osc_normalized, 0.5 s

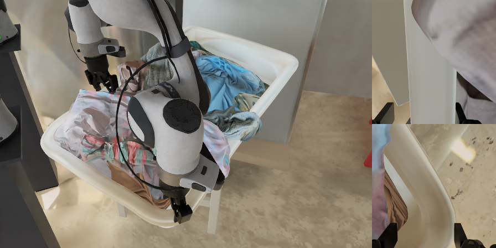R 403 -627 200, -1 15 -99, 7 -99 -15, 65. L 339 -62 183, 7 -11 -99, 56 -82 13, 68. Camera 250 -1094 901, 28 70 -65, 93 -36 1

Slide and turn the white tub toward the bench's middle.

[0.000, -0.006, 0.108, -0.003, 0.000, 0.002, -0.62, -0.007, -0.004, 0.002, 0.000, 0.000, 0.000, -0.52]
